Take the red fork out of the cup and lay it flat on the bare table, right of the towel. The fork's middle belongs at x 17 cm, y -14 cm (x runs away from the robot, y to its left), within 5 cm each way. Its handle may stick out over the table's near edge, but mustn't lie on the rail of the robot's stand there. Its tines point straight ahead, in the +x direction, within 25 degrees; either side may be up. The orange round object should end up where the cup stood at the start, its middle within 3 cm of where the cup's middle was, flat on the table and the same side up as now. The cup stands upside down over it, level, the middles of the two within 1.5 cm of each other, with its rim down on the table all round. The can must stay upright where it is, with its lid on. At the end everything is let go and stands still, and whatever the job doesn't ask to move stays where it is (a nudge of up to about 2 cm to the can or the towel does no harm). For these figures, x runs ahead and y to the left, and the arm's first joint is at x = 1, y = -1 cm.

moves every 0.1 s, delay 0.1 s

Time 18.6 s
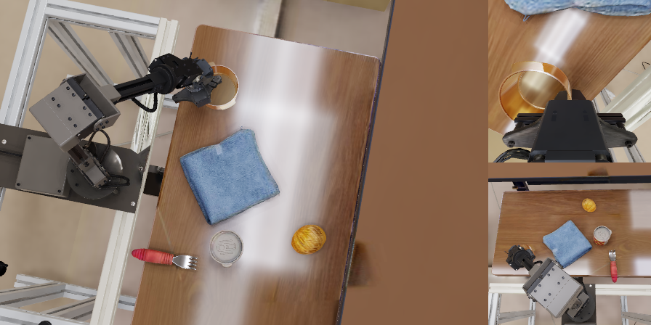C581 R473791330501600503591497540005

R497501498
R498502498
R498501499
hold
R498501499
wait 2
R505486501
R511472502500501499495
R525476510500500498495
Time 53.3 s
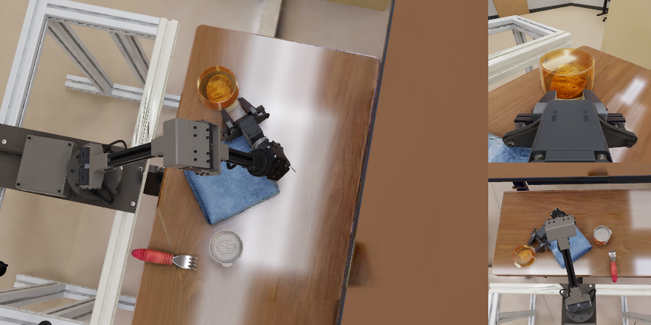C581 R491794325451534580415501448046

hold
hold
hold
hold
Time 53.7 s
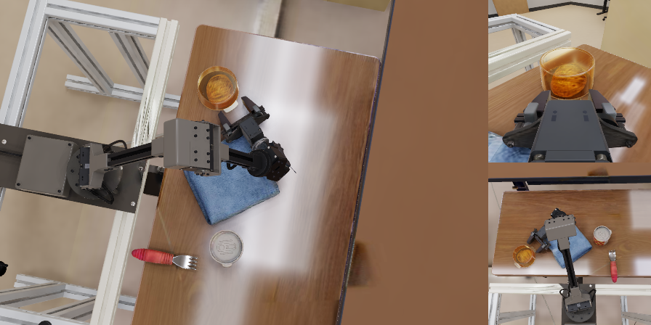C581 R491794325451535580415501448047

hold
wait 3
R505491493
R510483486500499499500
R513471481496500496500
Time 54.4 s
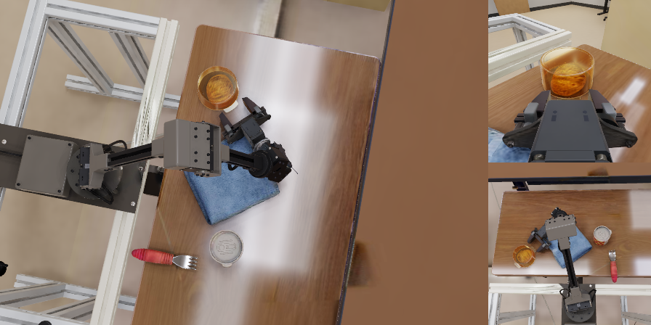C581 R492792321450535579416501446047

R514462481491501493500
R512461485491501492500
R509466488493500493500
R505480493496500496500
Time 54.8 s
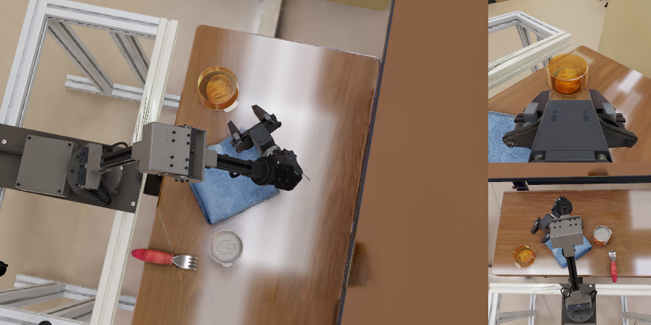C581 R497779316454547575415502447047

R502492497
R500497499
R500498500
R500498500
R500498500
R500498500
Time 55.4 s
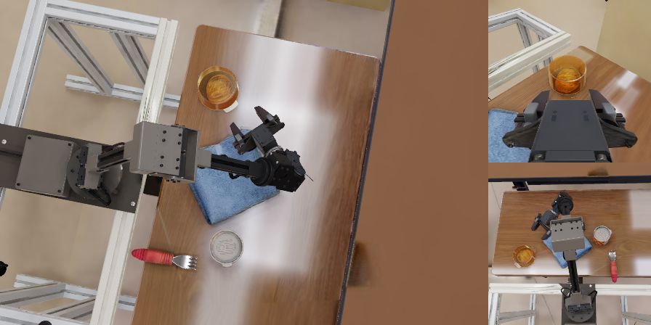C581 R497778315454548575415502447047

hold
hold
hold
hold
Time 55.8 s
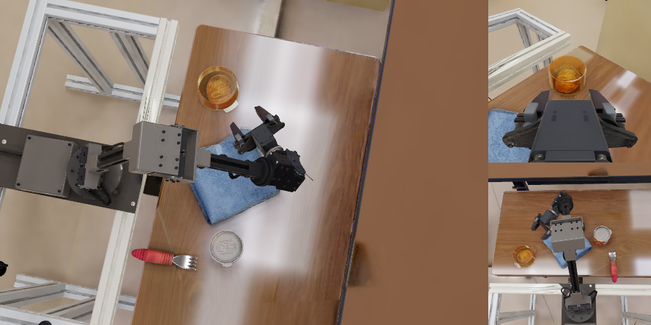C581 R497778315455548575415502447047

hold
hold
hold
hold
